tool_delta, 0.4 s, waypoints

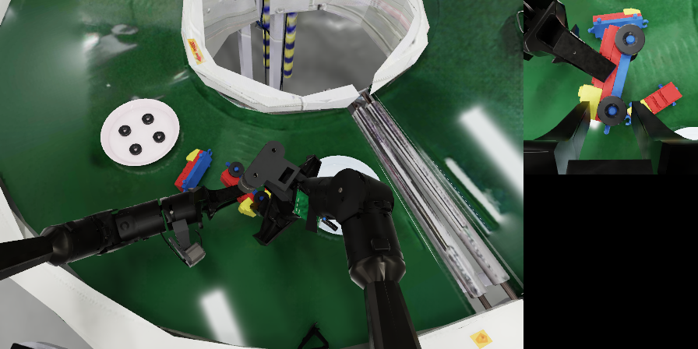R -7 599 237, -51 80 32, 55 1 84, 37. L -44 620 256, 93 14 35, 20 -97 -14, 31. Camera 748, -1 90 43, 100 1 0

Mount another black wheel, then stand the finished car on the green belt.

R501500469500500500501 L500500500500500500469
